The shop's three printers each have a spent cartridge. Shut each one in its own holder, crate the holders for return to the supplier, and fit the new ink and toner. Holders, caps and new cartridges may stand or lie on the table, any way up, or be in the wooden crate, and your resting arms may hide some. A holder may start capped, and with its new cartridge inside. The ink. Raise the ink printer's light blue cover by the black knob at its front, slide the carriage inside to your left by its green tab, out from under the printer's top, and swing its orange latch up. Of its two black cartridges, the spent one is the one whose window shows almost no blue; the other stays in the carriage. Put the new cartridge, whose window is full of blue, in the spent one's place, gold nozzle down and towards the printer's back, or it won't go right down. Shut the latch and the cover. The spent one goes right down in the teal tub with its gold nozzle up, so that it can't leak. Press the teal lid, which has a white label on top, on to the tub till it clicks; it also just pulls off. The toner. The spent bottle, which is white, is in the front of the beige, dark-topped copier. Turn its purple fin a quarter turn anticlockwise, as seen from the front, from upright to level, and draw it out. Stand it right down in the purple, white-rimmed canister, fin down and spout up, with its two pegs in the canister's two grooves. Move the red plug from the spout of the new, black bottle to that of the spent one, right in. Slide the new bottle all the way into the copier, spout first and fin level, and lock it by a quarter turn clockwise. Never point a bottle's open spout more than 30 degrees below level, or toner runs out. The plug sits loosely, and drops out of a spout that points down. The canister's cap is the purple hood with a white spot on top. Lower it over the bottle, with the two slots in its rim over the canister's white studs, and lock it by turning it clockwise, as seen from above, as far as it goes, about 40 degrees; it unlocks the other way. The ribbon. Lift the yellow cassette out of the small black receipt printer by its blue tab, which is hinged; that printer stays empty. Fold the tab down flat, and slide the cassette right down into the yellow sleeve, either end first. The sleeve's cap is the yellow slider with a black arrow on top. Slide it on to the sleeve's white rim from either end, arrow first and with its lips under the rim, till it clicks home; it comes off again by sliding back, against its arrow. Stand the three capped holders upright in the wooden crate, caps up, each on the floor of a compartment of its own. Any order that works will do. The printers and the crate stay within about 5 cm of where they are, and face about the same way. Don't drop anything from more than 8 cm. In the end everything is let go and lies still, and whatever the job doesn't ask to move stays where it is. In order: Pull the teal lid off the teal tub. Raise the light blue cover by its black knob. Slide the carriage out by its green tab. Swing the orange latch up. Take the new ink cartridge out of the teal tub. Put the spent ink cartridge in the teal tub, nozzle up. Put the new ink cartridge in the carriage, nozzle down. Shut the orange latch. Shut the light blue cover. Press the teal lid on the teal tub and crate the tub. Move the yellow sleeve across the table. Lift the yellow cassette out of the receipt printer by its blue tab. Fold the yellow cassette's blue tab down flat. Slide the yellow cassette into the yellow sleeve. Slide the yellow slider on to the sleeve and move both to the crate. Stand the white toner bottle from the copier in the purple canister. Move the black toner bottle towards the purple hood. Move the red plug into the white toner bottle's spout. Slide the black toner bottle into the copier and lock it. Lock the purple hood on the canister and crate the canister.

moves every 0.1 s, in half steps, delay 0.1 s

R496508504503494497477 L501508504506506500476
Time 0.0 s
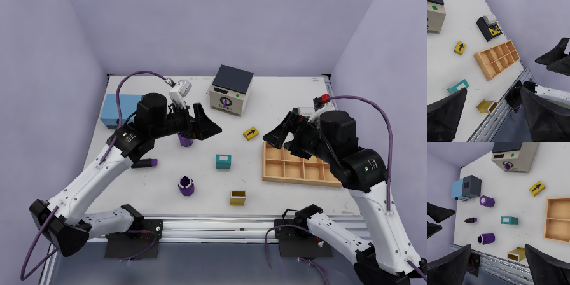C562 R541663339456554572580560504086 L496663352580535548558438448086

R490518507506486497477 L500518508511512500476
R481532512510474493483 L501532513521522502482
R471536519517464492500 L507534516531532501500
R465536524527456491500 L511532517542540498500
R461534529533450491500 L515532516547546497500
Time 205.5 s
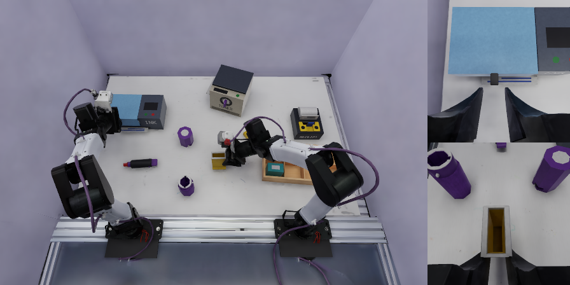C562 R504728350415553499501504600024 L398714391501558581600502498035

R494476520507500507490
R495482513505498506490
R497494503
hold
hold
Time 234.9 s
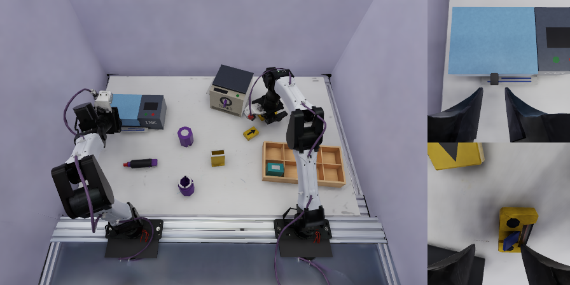C562 R564738410500600497455502589074 L398714391501558581600502498035

R498486504
R498488504
R498488504
R498488504
R500492503
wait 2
R499504499
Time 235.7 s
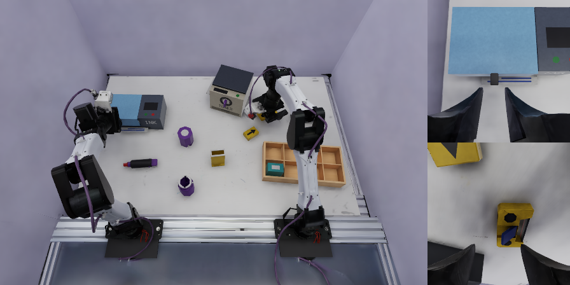C562 R564735411499600499455500589074 L398714391501558581600502498035

R499504499
R499504499
R500504500
R500504500
R487496498
R475488499
R466480499
R463476499
R462490492493500498500
R469504488490500498500
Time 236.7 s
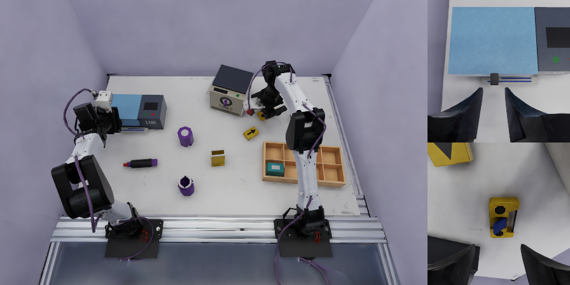C562 R561728413498600504455495589074 L398714391501558581600502498035

R482526484486500497460
R492544480483502497460
R495550483483502497460
R495548486486500497464
R493546490486500497468
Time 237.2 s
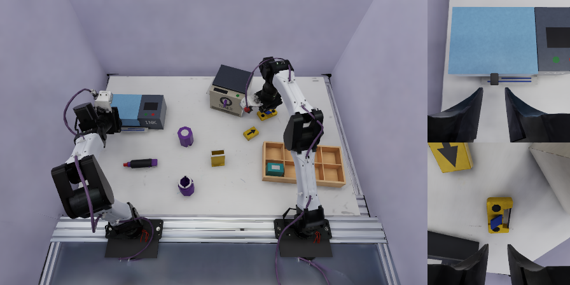C562 R559725412498600504455495589024 L398714391501558581600502498035

R493544490489500497484
R493540490489500497500
R495528491493500498500
R497512494
R502506496
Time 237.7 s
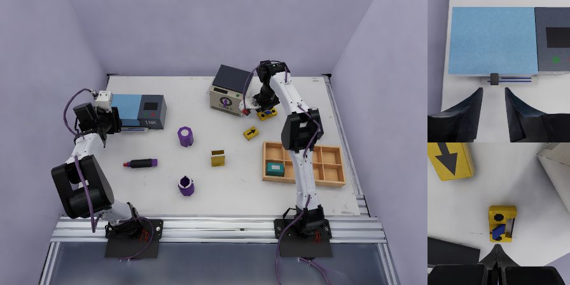C562 R558730411500600500455500589000 L398714391501558581600502498035

R503504497
hold
hold
R501496504
R500496506
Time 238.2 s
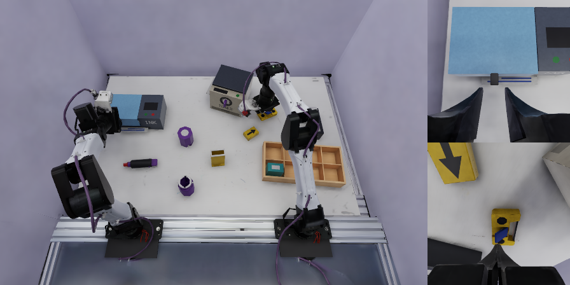C562 R558731410500600498455502589000 L398714391501558581600502498035

R501496504
R500496503
R500496503
R499494501
R500492503
R499492501
R500494503
R499494501
R500494503
R499494501
R499494501
R499494501
R499494501
R500494503
R499494501
R500494503
R500494503
R500494503
R500494503
R504504504
R511514506500502500500
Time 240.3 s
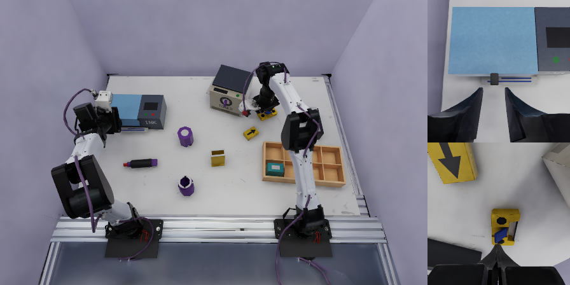C562 R558731410500600498455502589000 L398714391501558581600502498035

R511522503
R508530500
R509538495
R509542489494502500500
R510530490
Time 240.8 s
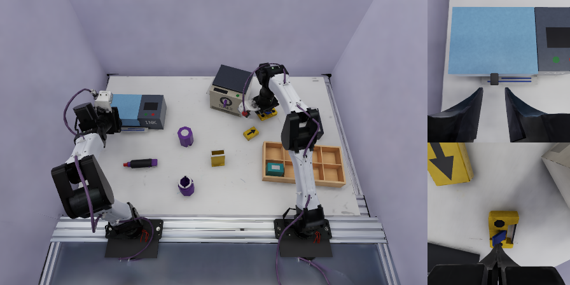C562 R558734411500600498455501589000 L398714391501558581600502498035

R509520495
R509516492
R509518489496502501500
R509524489494502500500
R507530490493502501500
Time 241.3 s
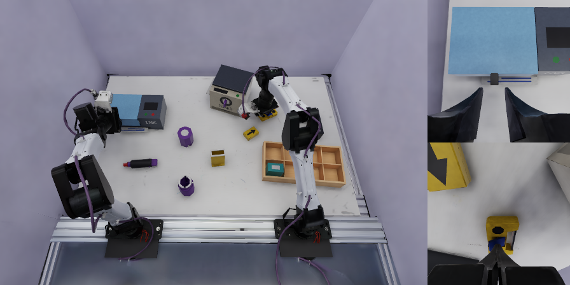C562 R558736411500600500455500589000 L398714391501558581600502498035

R507534487493502501500
R507534487492502500500
R508532485492502500500
R507524487492502500500
R508526485492502500500
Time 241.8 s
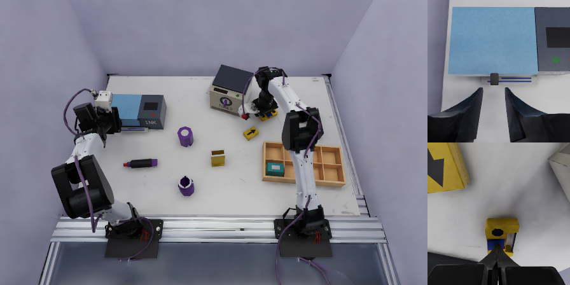C562 R558737411500600500455500589000 L398714391501558581600502498035

R508524485492502500500
R509524486492502500500
R507522487492502500500
R506520489493502501500
R506520489494502500500
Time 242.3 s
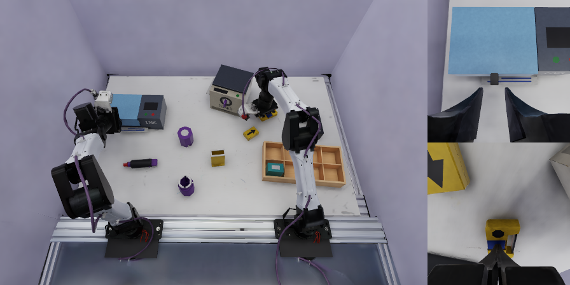C562 R558738411500600500455500589000 L398714391501558581600502498035

R507500490
R507480490497500500500
R506462492503502494500
R504444493509504489500
R503422494520510481500
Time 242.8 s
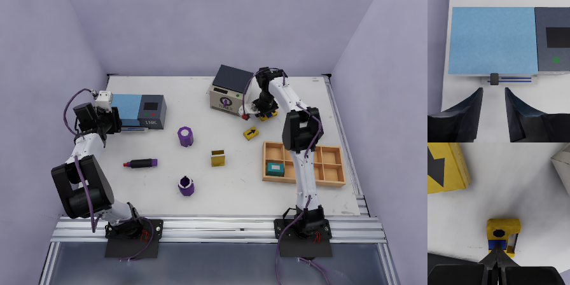C562 R559738411500600500456500590000 L398714391501558581600502498035

R497400497532514473500
R494384500543518470500
R486378508552518470500
R488382508556522472500
R494384508557526473500
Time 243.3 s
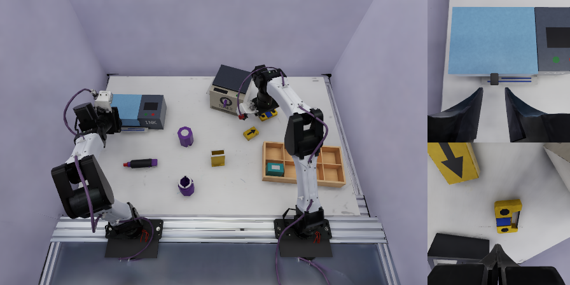C562 R559724407513598512463493593000 L398714391501558581600502498035

R497386506560528476500
R497386503561528481500
R503394494560526490500
R509400492558524500500
R520440498539514515500
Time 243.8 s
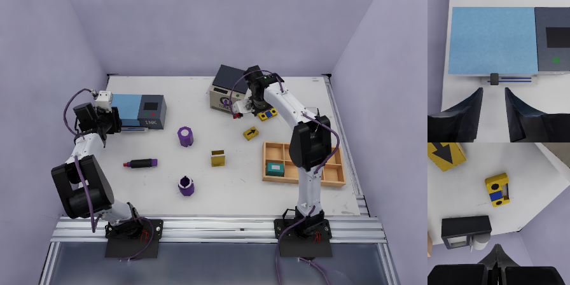C562 R558710404526590534473473592000 L398714391501558581600502498035

R524474511520504527500
R518506519506492536540
R516528520496482542540
R502530514496474545540
R486518511499466548536
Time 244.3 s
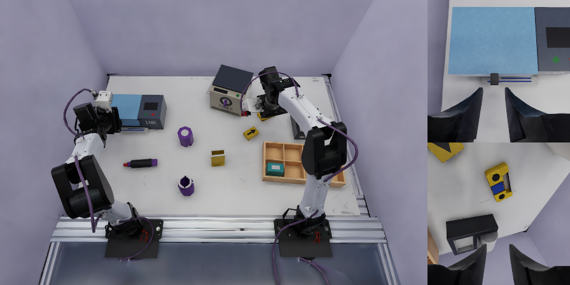C562 R565711401513592536483467593040 L398714391501558581600502498035

R477502511507464551533
R474494513511462553521
R476490512513468554500
R476486515514472556500
R478490515510492546500
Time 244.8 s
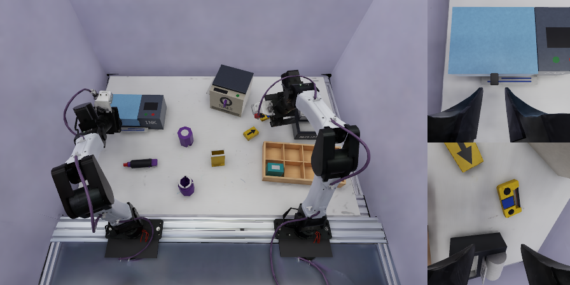C562 R567718399481593531482466592074 L398714391501558581600502498035

R481492515505508537500
R481492518501524524500
R483496516495536515500
R491500520493544510500
R495504521489550505500
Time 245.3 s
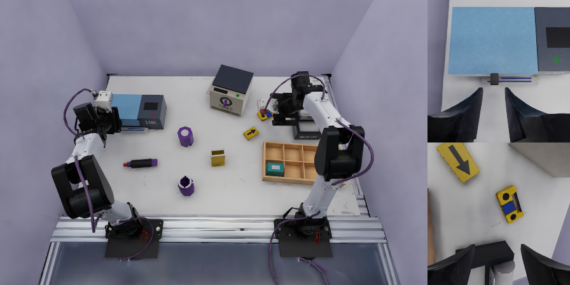C562 R567719398469590531498467594074 L398714391501558581600502498035

R502508526490552501500
R504512521489554500500
R504514516487556498500
R504512516489556497500
R502510517490558495500
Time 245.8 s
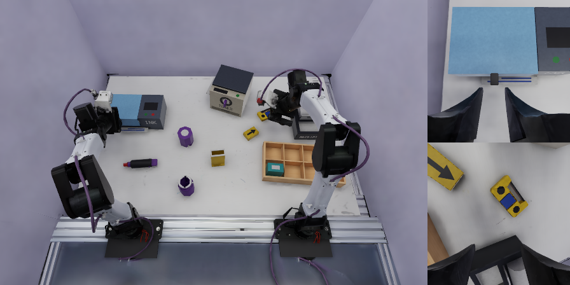C562 R569721398477592531527475593074 L398714391501558581600502498035

R502510514490558495500
R502510514493558496500
R504510516493558496500
R501510516496558496500
R499508517497558494500
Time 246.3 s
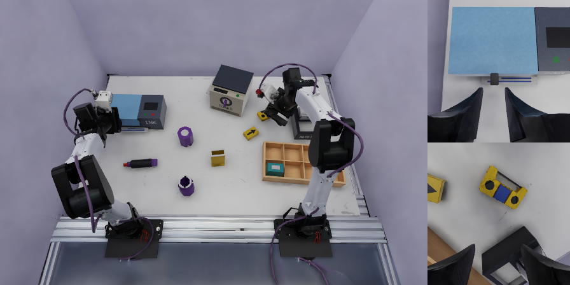C562 R570724398488595530556481580074 L398714391501558581600502498035

R497508517500558494500
R497508517500560494500
R497508520502560493500
R498508521504560493500
R498508521506560492500
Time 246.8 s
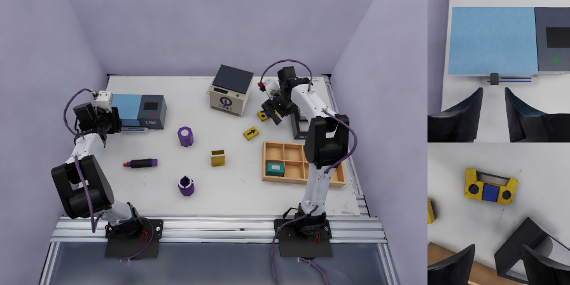C562 R570726399500596529580483558074 L398714391501558581600502498035

R497508520506560492500
R495506524509560492500
R495506524512558492500
R495506524513558490500
R496506525513558490500
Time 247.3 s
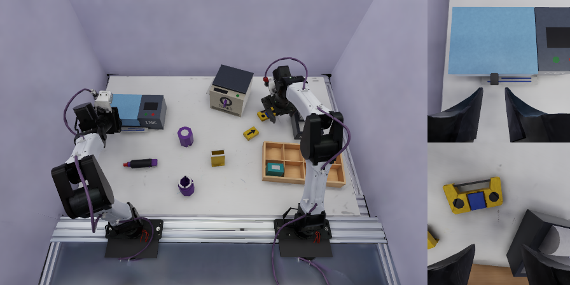C562 R570728399513595528595480524074 L398714391501558581600502498035

R495506530516558491500
R496506528517558489500
R496508525519558488500
R496506528520558486500
R496506531523558487500
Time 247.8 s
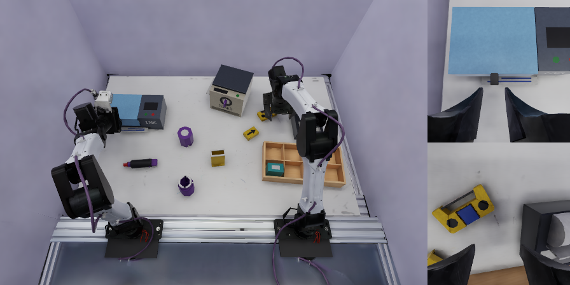C562 R569730401523593528597478494074 L398714391501558581600502498035

R496504534523558487500
R499504534526558487500
R499504534526556487500
R500504533527556485500
R500504533530554485500
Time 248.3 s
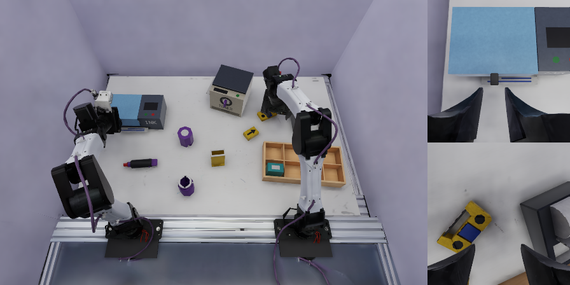C562 R568732405535590528589477461074 L398714391501558581600502498035

R500504535532554484500
R502502534533552485500
R503500538534552484500
R502500537536552483500
R505498537536548483500
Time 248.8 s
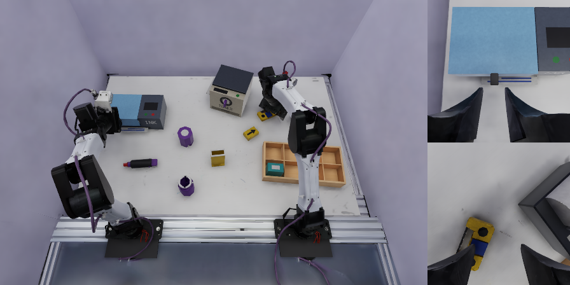C562 R567734409546584528572483433074 L398714391501558581600502498035

R503498535536546483500
R505496528530536483500
R506494530532536484500
R506492530532534484500
R505492528529530484500
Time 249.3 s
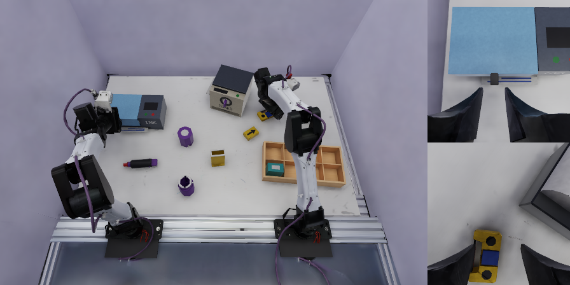C562 R567735412555578528553493415074 L398714391501558581600502498035

R505492523523520484500
R504494516515512483500
R504492513510506485500
R505494511506504486500
R504494510505502485500
